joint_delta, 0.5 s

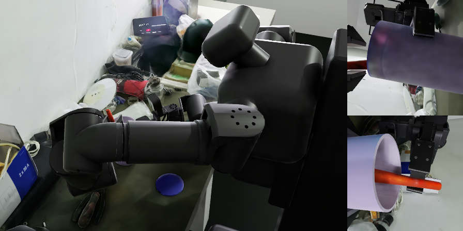R joints 8 -23 24 -108 -14 3 21, 415 -11 90, 64 76 -10, 76 -64 -1, 94. L joints -106 30 -159 -100 -76 52 31, 426 -4 186, 10 -99 -11, 97 12 -19, 39. Camera -90 791 996, 28 -71 -65, -93 -36 0

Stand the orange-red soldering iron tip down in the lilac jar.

R500500500500500500500481 L374640469421468421570501
